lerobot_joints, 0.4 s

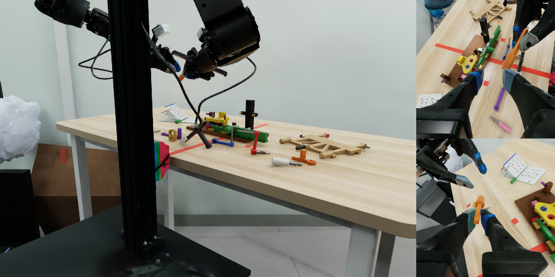R joints 4 29 -35 103 46 31 -31, 229 49 199, 23 91 -35, 87 -35 -33, 4. L joints -14 -75 46 108 -39 -30 -2, 251 112 209, 36 -77 -53, -93 -35 -13, 27. Camera -400 -547 230, 75 61 -25, 63 -77 0
{"right_j1.pos": 3.5, "right_j2.pos": 28.7, "right_j3.pos": -35.0, "right_j4.pos": 103.4, "right_j5.pos": 46.1, "right_j6.pos": 30.7, "right_j7.pos": -31.4, "right_grip.pos": 5, "left_j1.pos": -14.1, "left_j2.pos": -74.8, "left_j3.pos": 46.3, "left_j4.pos": 107.7, "left_j5.pos": -38.8, "left_j6.pos": -30.1, "left_j7.pos": -1.6, "left_grip.pos": 29}

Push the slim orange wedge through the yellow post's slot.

{"right_j1.pos": 3.8, "right_j2.pos": 28.9, "right_j3.pos": -35.4, "right_j4.pos": 103.4, "right_j5.pos": 46.2, "right_j6.pos": 30.5, "right_j7.pos": -31.3, "right_grip.pos": 0, "left_j1.pos": -12.4, "left_j2.pos": -73.2, "left_j3.pos": 47.5, "left_j4.pos": 99.1, "left_j5.pos": -21.4, "left_j6.pos": -34.8, "left_j7.pos": -23.0, "left_grip.pos": 29}
